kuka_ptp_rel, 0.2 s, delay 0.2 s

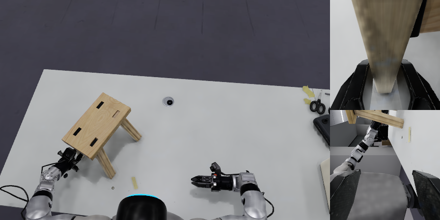R joints -35 -75 63 21 91 57 82, 198 -148 109, 3 99 -11, 2 -11 -99, 55. L joints -15 85 -58 23 -73 -24 -29, 307 323 59, 80 -33 -51, -46 -87 -16, 21. Camera -30 -50 1043, 49 3 -87, 6 -100 0

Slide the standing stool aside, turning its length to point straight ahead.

R: GRIP(56.2)
L: PTP_REL {A1 1.64, A2 3.24, A3 -0.15, A4 -9.80, A5 -3.29, A6 2.82, A7 13.03}
L: GRIP(0.0)
